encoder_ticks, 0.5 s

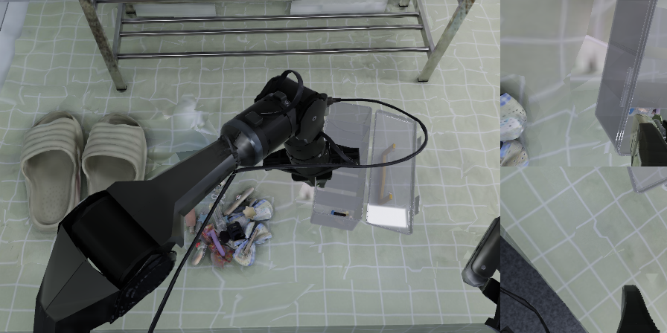R joints -3 41 -35 11 66 -61, 153 -271 161, 39 12 -91, 78 -57 26, 30. L joints -43 120 -105 -11 65 -39, 320 -63 103, 2 -27 -96, -7 -96 27, 11. Camera 9 49 761, 45 0 -89, -1 -100 0
2014,2514,1645,2178,2796,1350,30,1557,3419,849,1924,2791,1608,11

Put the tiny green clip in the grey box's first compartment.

2014,2514,1645,2178,2796,1350,30,1491,3468,823,1912,2767,1646,6
